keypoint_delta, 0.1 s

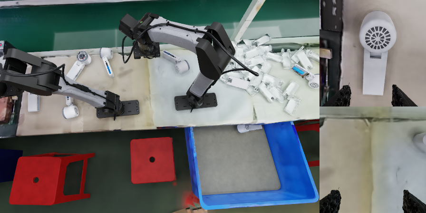R -57 743 456, -3 97 23, 100 1 9, 64. L -610 738 282, -4 97 25, 99 0 16, 43. Camera 859, 0 96 28, 100 0 0

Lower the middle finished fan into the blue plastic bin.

R457491500493497512501495520 L500500500504500501496500499
